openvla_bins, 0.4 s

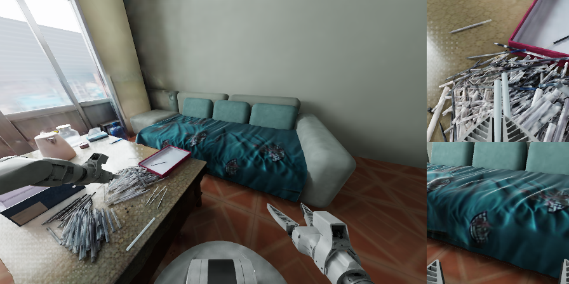R 283 254 482, 0 -13 99, 100 -1 0, 119. L -555 200 711, -11 32 94, 99 14 7, 7. Base. Camera 593, -1 -87 -49

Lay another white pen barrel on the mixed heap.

128 128 128 128 128 128 253 116 127 147 129 128 129 0 128 128 128
